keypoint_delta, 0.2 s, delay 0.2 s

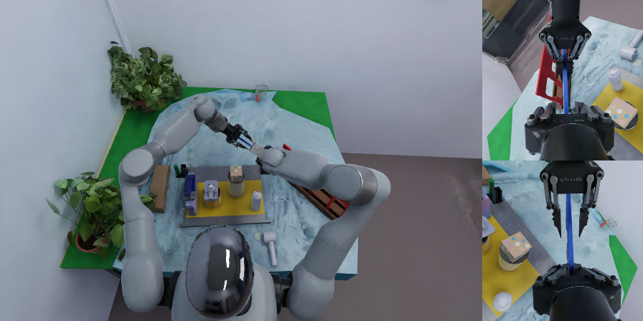R 98 1060 735, -9 75 65, 57 -49 65, 8. L 46 1043 769, 67 74 -2, -57 50 -65, 37. Camera 1397, 1 84 55, 100 -1 0

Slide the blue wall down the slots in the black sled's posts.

R500500500505496505495504495 L510512499497503497502499503
